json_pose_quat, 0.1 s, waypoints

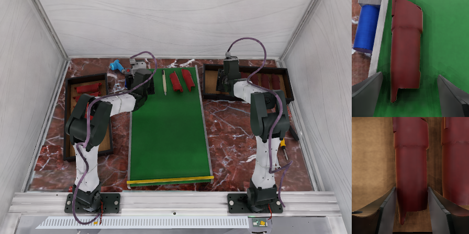R 540 -240 33, 73 -5 -68, -7 -100 -1, 37. L 511 153 63, 86 11 -49, 13 -99 1, 64. Camera -182 6 952, 51 -1 -86, 0 -100 1
{"right": {"position": [0.540, -0.240, 0.033], "rotation": [0.012, 0.916, -0.035, 0.398], "gripper": 0.037}, "left": {"position": [0.511, 0.153, 0.063], "rotation": [0.031, -0.862, -0.059, -0.503], "gripper": 0.064}}

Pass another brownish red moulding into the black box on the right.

{"right": {"position": [0.543, -0.244, 0.031], "rotation": [0.013, 0.913, -0.041, 0.406], "gripper": 0.016}, "left": {"position": [0.512, 0.156, 0.063], "rotation": [0.033, -0.861, -0.063, -0.503]}}
